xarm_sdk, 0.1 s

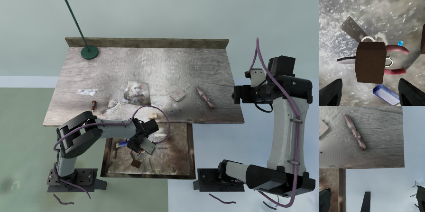R 275 -400 298, 45 -1 -89, 0 -100 1, 90. L 174 52 -33, 3 3 -100, -87 50 -1, 61. Camera -80 -41 877, 47 -2 -88, 0 -100 2
right.set_servo_cartesian([275.1, -399.9, 298.4, 179.1, -26.5, 0.3])
right.set_gripper_position(850)
left.set_servo_cartesian([173.7, 51.5, -32.8, -179.4, 2.6, -119.9])
left.set_gripper_position(583)

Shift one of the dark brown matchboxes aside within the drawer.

right.set_servo_cartesian([275.2, -399.9, 298.5, 179.1, -26.5, 0.3])
left.set_servo_cartesian([170.7, 47.7, -52.5, -179.8, 2.6, -123.0])
left.set_gripper_position(592)
